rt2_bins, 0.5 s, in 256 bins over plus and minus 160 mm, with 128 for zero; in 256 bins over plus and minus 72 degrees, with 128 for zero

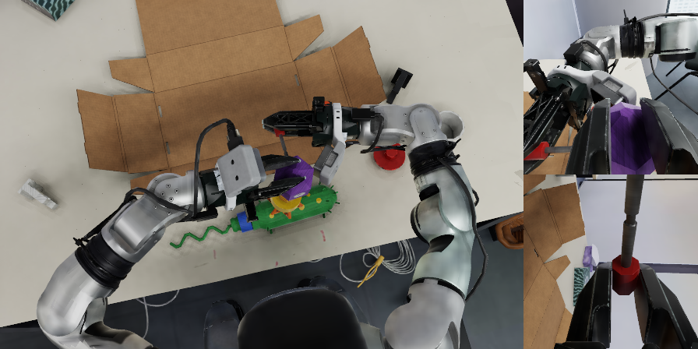R 352 -43 202, 25 97 -6, 3 6 100, 13. L 259 -53 256, 3 -98 -21, -100 -2 -3, 21. Camera 76 37 933, 27 -6 -96, -23 -97 0

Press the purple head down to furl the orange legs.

0 128 128 126 126 130 127 255 127 128 128 128 128 128 191
